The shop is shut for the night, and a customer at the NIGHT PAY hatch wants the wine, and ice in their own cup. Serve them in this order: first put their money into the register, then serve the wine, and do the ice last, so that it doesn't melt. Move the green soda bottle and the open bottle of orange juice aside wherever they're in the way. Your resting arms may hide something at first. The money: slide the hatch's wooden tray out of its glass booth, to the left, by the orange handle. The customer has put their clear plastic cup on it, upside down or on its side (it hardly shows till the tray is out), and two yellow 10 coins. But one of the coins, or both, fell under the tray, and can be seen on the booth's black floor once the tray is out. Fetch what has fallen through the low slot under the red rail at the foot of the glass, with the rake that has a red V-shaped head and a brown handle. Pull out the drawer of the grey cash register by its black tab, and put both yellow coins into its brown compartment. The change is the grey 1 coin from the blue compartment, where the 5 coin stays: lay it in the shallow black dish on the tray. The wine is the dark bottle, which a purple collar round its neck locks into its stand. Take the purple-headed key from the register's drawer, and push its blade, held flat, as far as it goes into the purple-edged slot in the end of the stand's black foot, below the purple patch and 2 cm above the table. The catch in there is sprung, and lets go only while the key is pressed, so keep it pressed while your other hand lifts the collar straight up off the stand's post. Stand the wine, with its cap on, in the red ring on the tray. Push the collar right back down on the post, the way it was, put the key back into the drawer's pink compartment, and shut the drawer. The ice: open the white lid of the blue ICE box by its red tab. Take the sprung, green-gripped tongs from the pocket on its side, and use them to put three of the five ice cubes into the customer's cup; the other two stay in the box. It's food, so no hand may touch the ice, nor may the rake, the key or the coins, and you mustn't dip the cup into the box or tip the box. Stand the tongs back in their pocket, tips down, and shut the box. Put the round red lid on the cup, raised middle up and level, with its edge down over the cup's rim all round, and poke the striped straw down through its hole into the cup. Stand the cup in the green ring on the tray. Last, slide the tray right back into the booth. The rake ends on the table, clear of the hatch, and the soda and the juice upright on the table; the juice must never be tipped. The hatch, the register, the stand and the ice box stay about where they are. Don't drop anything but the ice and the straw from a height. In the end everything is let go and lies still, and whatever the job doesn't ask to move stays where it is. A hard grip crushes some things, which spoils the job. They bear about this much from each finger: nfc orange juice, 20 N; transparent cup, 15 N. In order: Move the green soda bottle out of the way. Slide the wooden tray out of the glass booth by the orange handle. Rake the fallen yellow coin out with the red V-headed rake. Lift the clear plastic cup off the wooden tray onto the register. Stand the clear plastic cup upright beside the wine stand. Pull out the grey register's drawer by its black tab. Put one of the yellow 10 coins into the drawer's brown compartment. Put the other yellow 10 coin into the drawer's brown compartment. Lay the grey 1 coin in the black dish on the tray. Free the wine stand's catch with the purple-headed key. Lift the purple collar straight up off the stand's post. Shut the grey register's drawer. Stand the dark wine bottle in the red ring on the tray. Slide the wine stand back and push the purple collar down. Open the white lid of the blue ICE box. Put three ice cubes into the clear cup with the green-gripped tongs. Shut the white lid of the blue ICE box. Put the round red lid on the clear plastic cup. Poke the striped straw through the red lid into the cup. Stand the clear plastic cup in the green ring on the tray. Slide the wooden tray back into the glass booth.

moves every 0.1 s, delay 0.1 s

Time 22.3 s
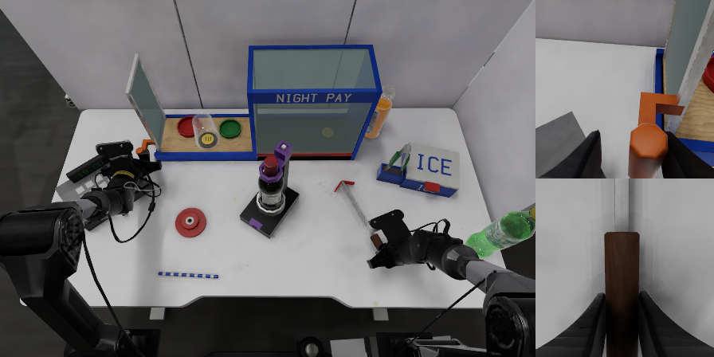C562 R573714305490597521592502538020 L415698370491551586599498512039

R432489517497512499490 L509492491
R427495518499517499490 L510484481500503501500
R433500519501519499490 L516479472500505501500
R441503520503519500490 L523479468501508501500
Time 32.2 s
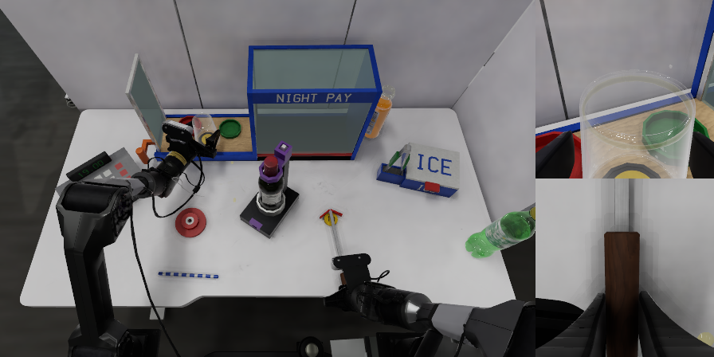C562 R550717281497598522599501512020 L459698391538525589592499461074

L501498500501500500495
L501499500501501500495
L500500500500500500495
L500500500500500500495
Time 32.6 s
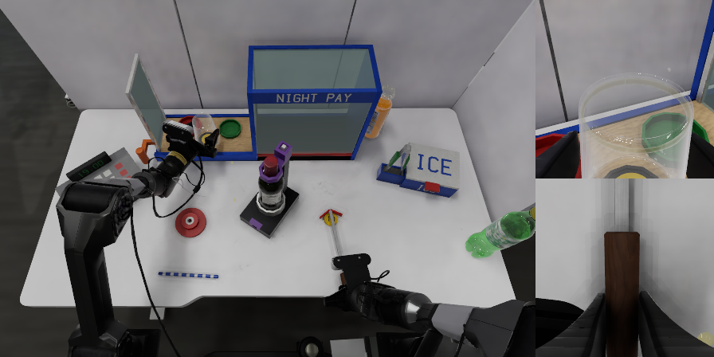C562 R550717281497598522599501512020 L459698391538524589592499461067

L500500500500500500495
L500500500500500500495
hold
hold
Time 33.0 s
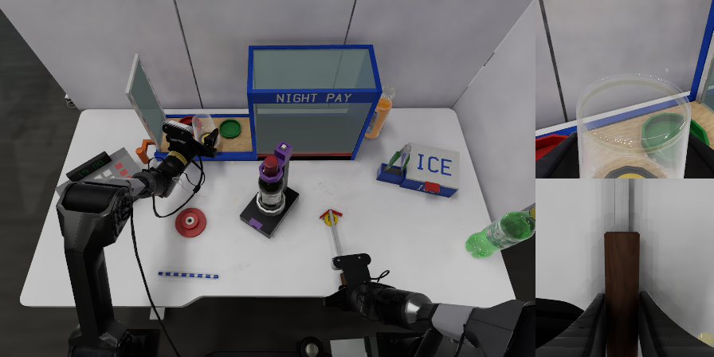C562 R550717281497598522599501512020 L459698391538524589592499461063

R504487502499499500490 L500486499
R509474504 L499472499
R523476511499498501490 L494464485495495498500
R534485517498498503490 L488463471491490496500
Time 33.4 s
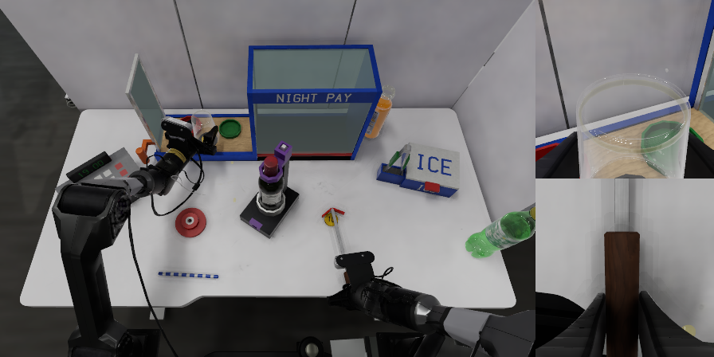C562 R553714282498598521599499513020 L459692390538524589592499461063

R541493520499497503490 L479483448483482492500
R542496520501496503490 L473502433478476489500
R544496521503495502490 L468515429473473485500
R545496525505494502490 L466519431471473482500
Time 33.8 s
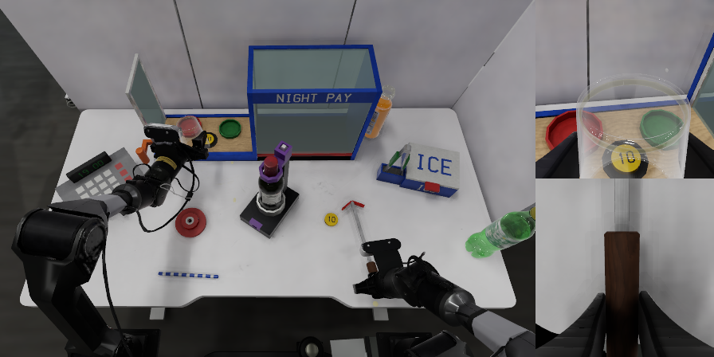C562 R568712287497599517599501515020 L452685374522537590597486482063

R541502526507493501490 L467518437470474479500
R537509527508492500490 L469517441471476477500
R524515522507494499490 L471518445470477475500
R513517517506497499490 L471518448470477474500
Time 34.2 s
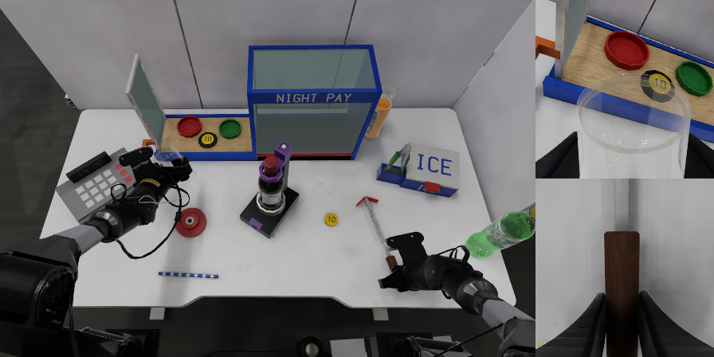C562 R580714291493598518597502523020 L442689354508561579592465518063

R506511512505500499490 L473518451470475474500
R503505508504502500490 L475517452471474475500
R502500505503502500490 L475516454471472477500
R502499504502502500490 L476513457472473479500
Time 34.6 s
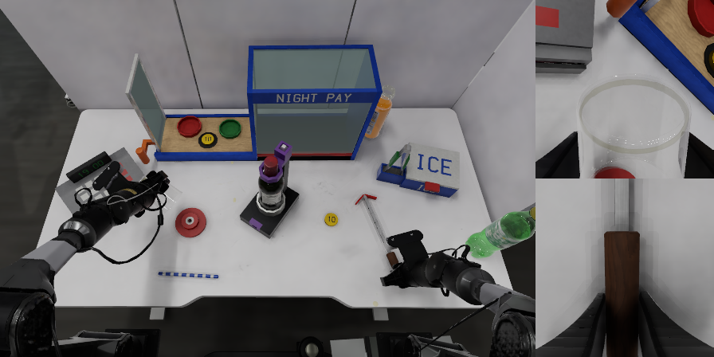C562 R582718294493598521597501526020 L432694339508581558569453556063

R503499504502502500490 L478511460473472479500
R503499504502502500490 L479510462473471479500
R502499503 L481509463473470479500
R501499503 L483509464472470479500
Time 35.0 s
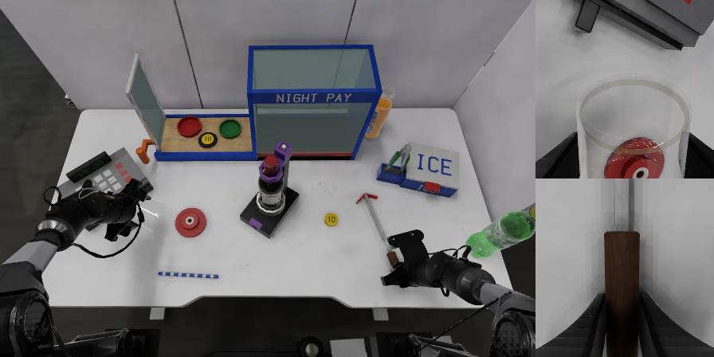C562 R582718295493597522597501525020 L424697326513593535536463586063

L484512464471470478500
L486514465471471478500
L490526472477477481500
L495536479482482485500
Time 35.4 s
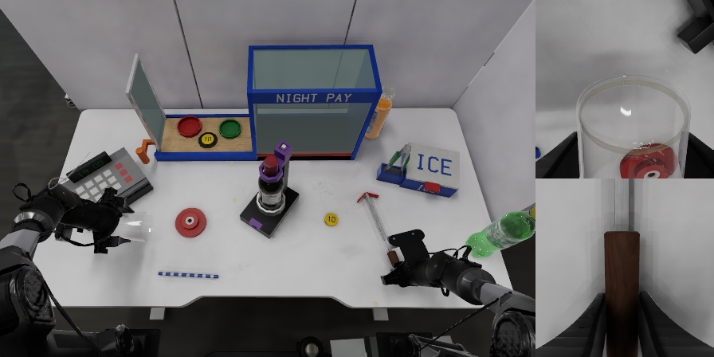C562 R582718295493597523597501524020 L417701317525596513499486599063

L499536487489490491500
L502532491494495495500
L502520494497499497500
L502511495
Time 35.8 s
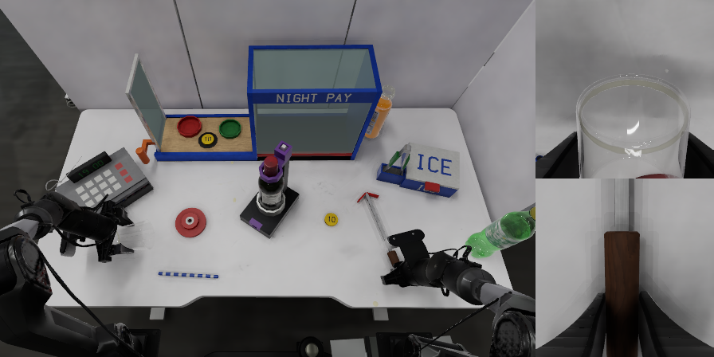C562 R582718295493597523597501524020 L415711314532595506486498599063

L503505494498500498500
L503503494498499498500
L503503494497499498500
L503503494497499498500
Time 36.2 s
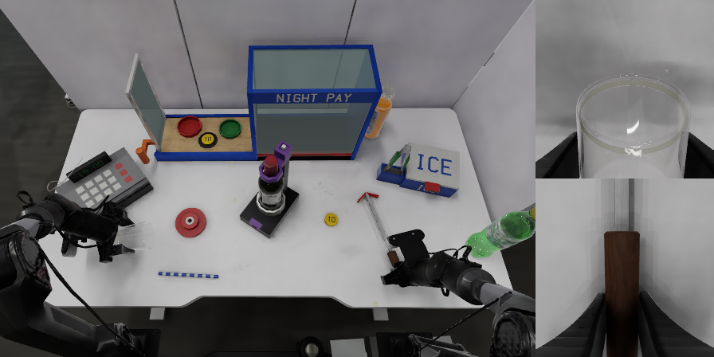C562 R582718295493597523597501524020 L415712314532595507486498599063

L503502494498500498500
L503501495
L502501497
L502500498
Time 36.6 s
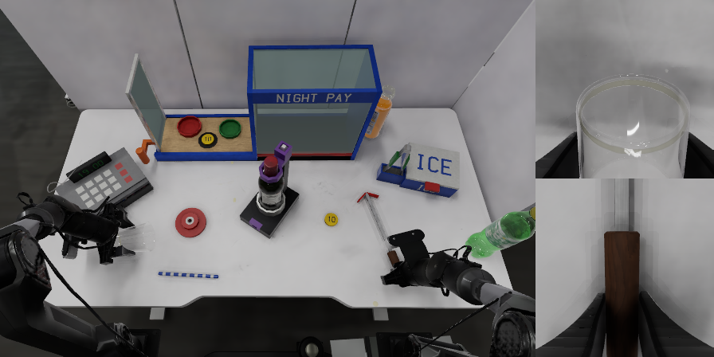C562 R582718295493597523597501524020 L415713313532594506486499599063

hold
hold
hold
hold
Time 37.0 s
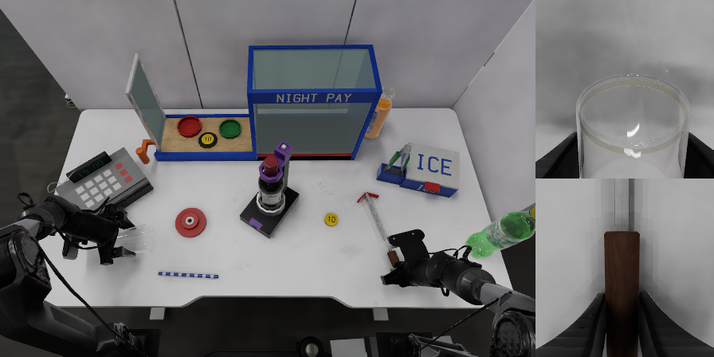C562 R582718295493597523597501524020 L416713312533594505486500599063

R500500500500500500527 L500500500500500500526
R500500500500500500527 L500500500500500500526
R500500500500500500518 L500500500500499500514
hold
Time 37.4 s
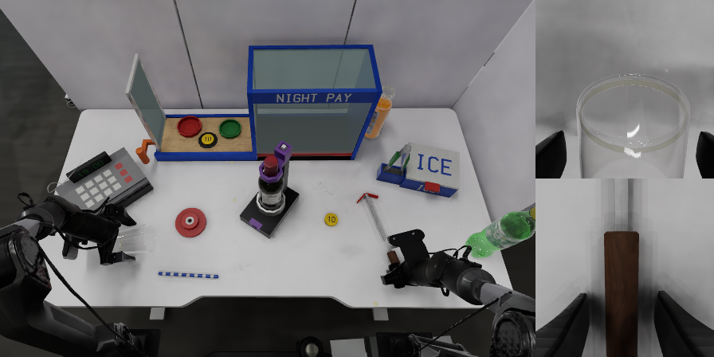C562 R583718295493597523597501524045 L416713312533594505486500599087

R500491500
R500481500
R500476498 L497486500
R499476495 L495471500
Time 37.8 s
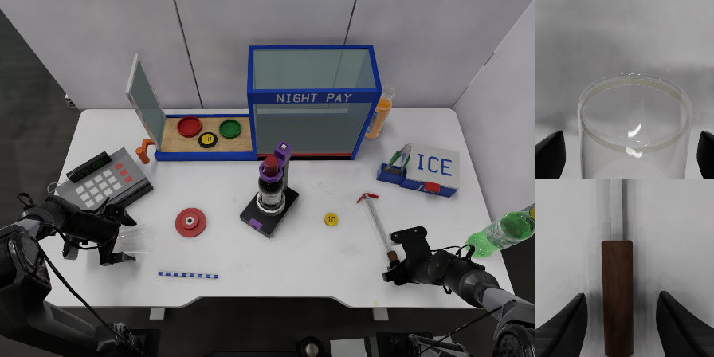C562 R583714296494597525597501523046 L416713312534594505486500599087

R499485494 L493457500500503501500
R500492496 L491450501501506503500
R500498496 L495461500502519506500
R499499497 L499474499504530508500
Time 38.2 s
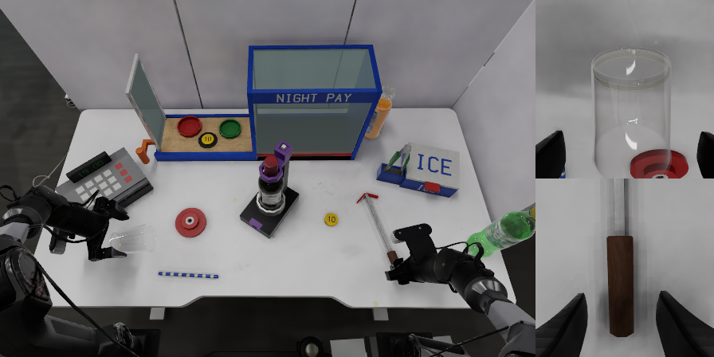C562 R583710296493597524597501523046 L415701312534594504490500599087

R500499498 L502484499505538510500
R500499498 L504487501506542511500
R500499498 L503487502506542511500
L503487503506542511500
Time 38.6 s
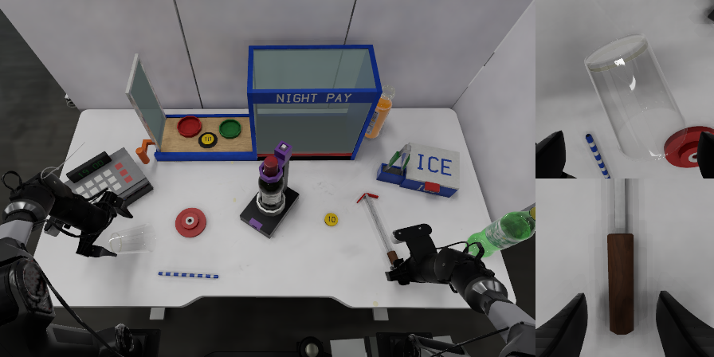C562 R583709295493597523597501523046 L416696311525597496529497596087

L503488503506543511500
L503488503506543511500
L503489503506543511500
L503490504505543510500
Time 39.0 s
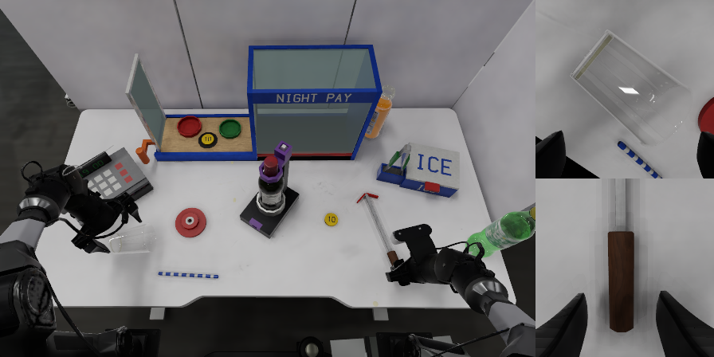C562 R583709295493597523597501524046 L418693311513599492570497572087

L503492504504543510500
L503493504503543510500
L503494504502543509500
L503496504501543509500
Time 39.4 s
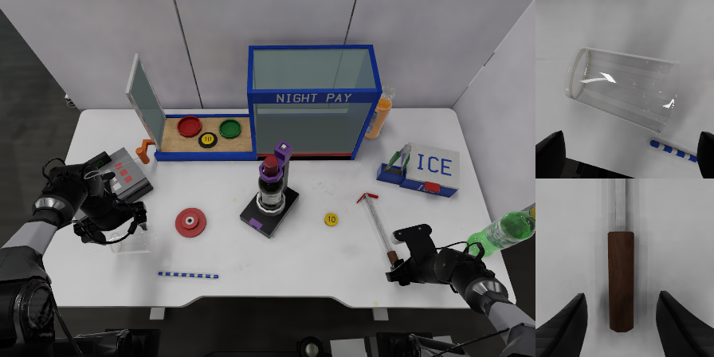C562 R583709295493597523597501524046 L420692311500600491595503531087

L504499504500543509500
L504500504499543509500
L504502504498543509500
L504503504498543509500
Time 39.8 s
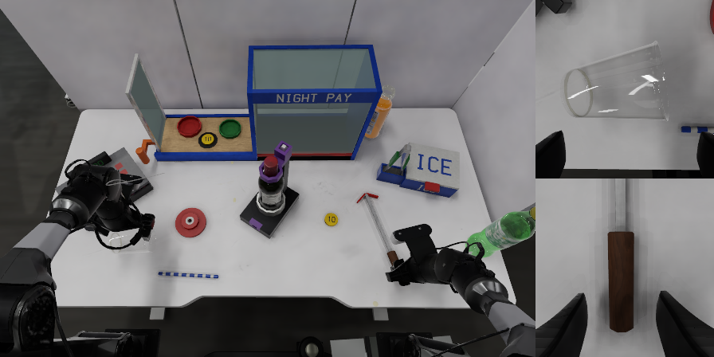C562 R583709295493597523597501524046 L422692310487599491598511484087

L504505505497543509500
L505507506496543509500
L505508506495543509500
L505509506494543509500
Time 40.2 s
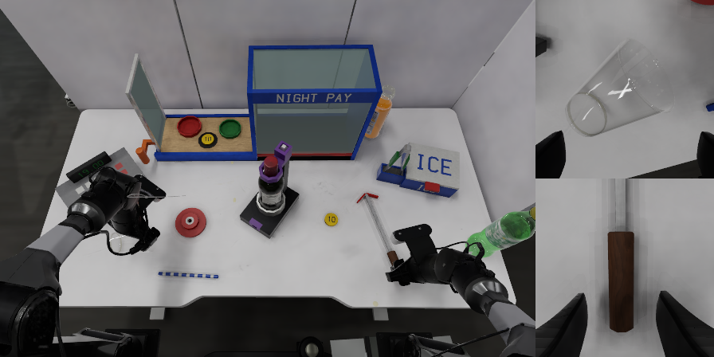C562 R583709295493597523597501524046 L423694310475597494578517440087

L505509505494543509500
L506509506494543509500
L506509506495539508500
L506508506495535507500
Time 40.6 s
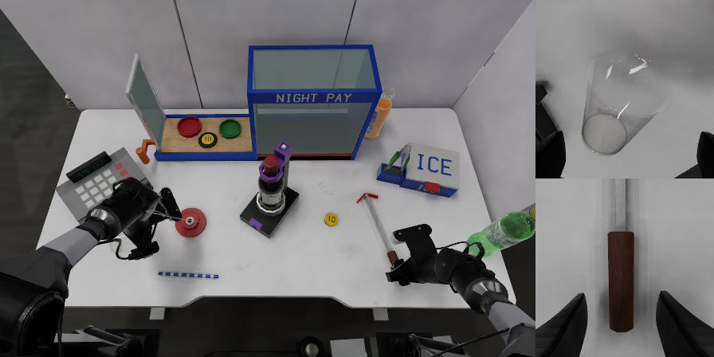C562 R583709295493597523597501524046 L425697310466594501541516410087

L504505505497523504500
L502502505499512502500
L502500505501505501500
L502500504501503501500
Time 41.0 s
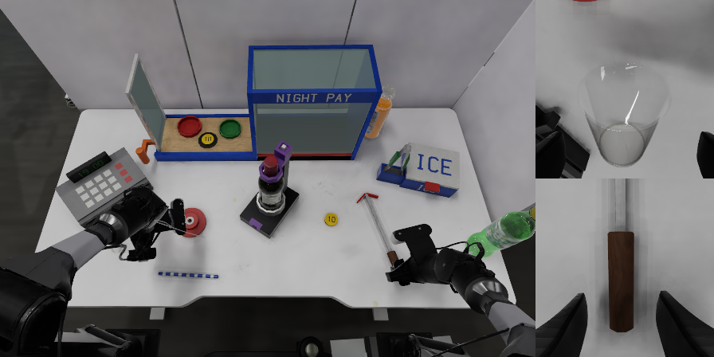C562 R583709295493597523597501524046 L426699311463593505519513403087

L502500504501503501500
L501500504501503501500
L501500504
L501500503
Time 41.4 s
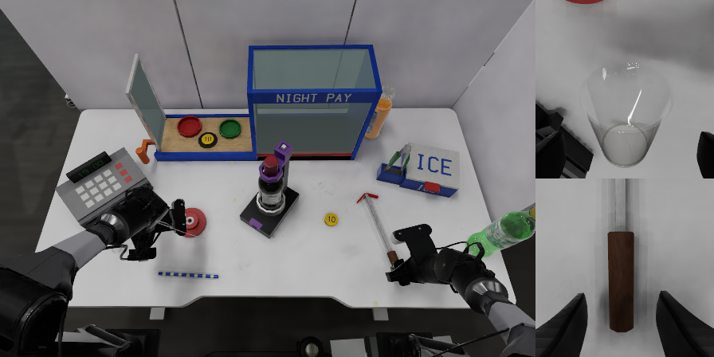C562 R583709295493597523597501524046 L426699312462592506517513402087

hold
hold
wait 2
L494509501501501500500
L488518502501503500500
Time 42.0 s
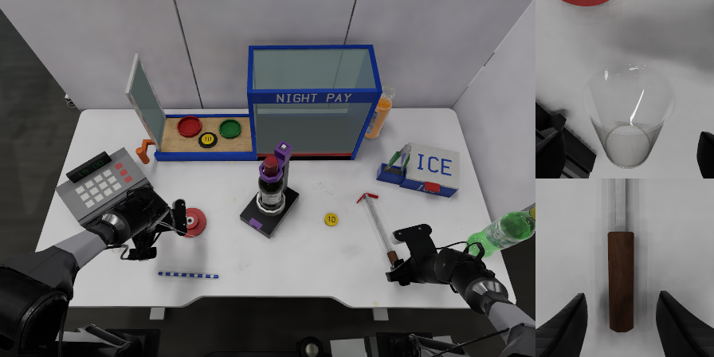C562 R583709295493597523597501524046 L426699312462592507515514402087

L484526501
L484529502
L486527502
L488525501
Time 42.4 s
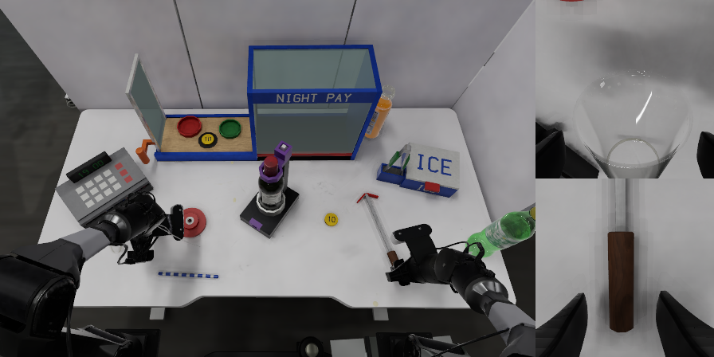C562 R583709295493597523597501524046 L422707313462592509512514402087

L492515500
L495507499
L497502498
L497501498
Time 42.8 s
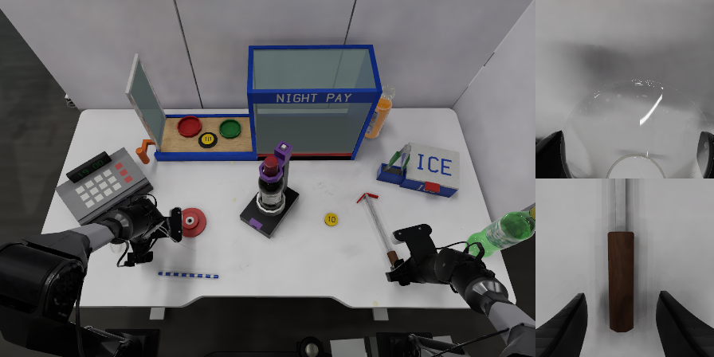C562 R583709295493597523597501524046 L420712314462592510511515402087

L497501497
L497501498
L498501498
hold
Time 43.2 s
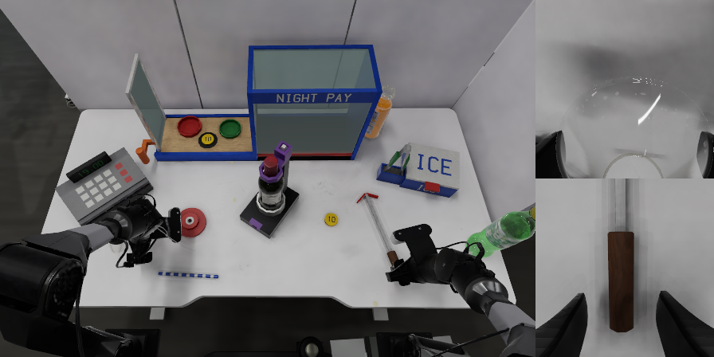C562 R583709295493597523597501524046 L420712314462592509512515402087

L500500500500499500495
L501500500500500500495
L501500500500500500495
L501500500500500500495
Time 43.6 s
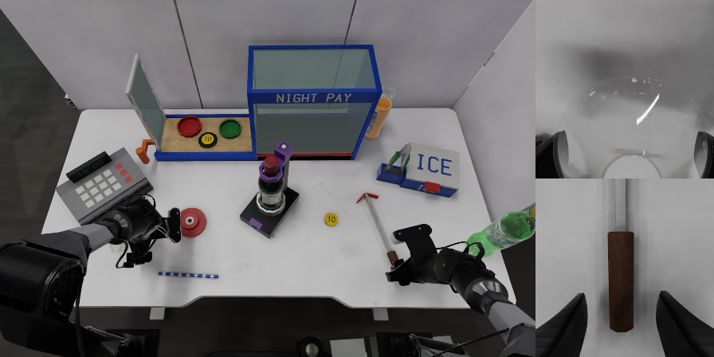C562 R583709295493597523597501524046 L420712313462592509513515402083

L500500500500500500495
L500500500500500500495
L500500500500500500495
L500500500500500500495
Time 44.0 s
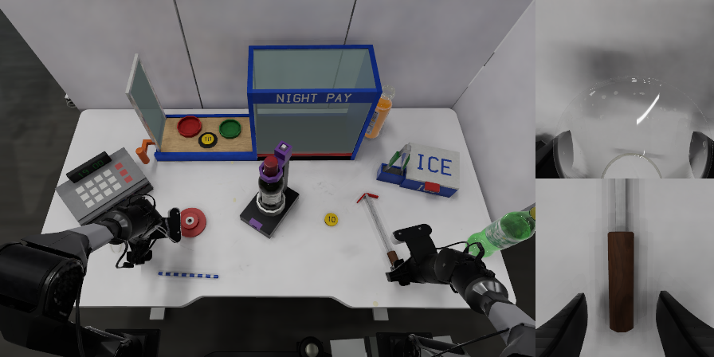C562 R583709295493597523597501524046 L420712313462592509513515402076

L500500500500500500495
L500500500500500500495
L500500500500500500495
L500500500500500500495
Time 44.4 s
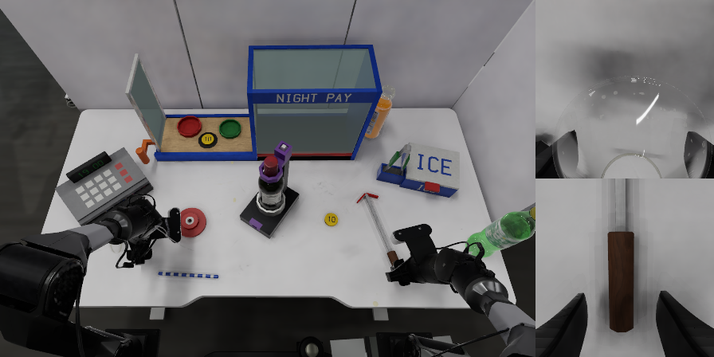C562 R583709295493597523597501524046 L420712313462592509513515402070

hold
hold
L500487500500500500508
L500474500
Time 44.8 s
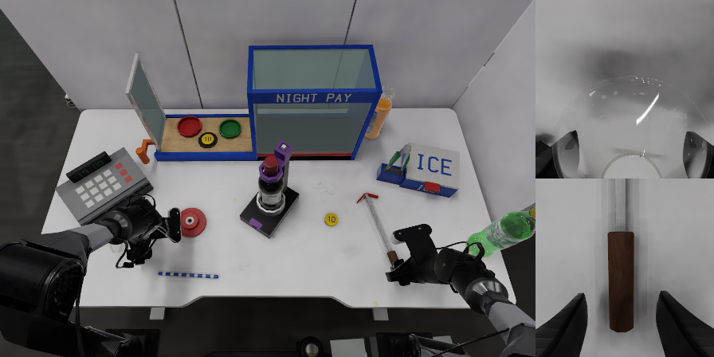C562 R583709295493597523597501524046 L419712313462592509513515402069

L516462499502500494500
L532457499505500488500
L554463496509500479500
L569470494512501473500
